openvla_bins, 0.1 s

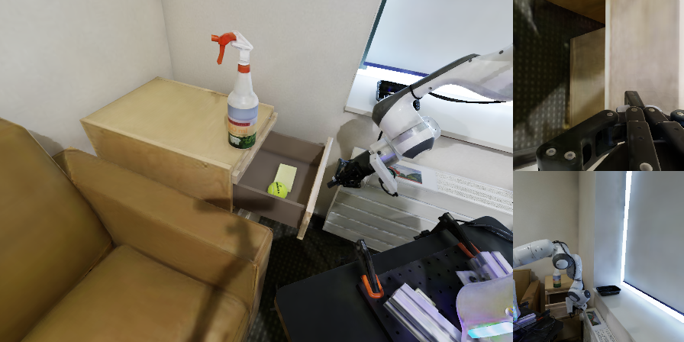R 259 46 868, -76 53 38, -64 -70 -32, 0. Camera 482, 7 -72 -69

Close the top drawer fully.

128 128 128 128 128 128 0
